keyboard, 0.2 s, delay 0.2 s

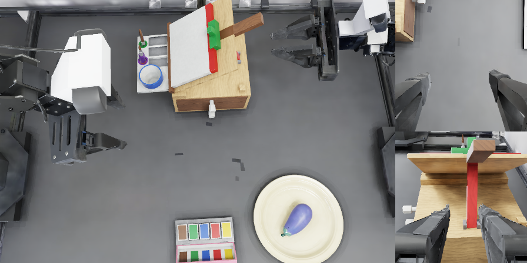R 142 515 337, -99 11 5, 4 -3 100, 27. L -125 455 158, 53 84 4, 9 -1 -100, 56. Camera 679, -1 95 30, 100 1 0

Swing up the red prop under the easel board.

R> d2 r3 s16 i3 e3 l3 z7 L> a15 f3 s19 e2 l2 z7
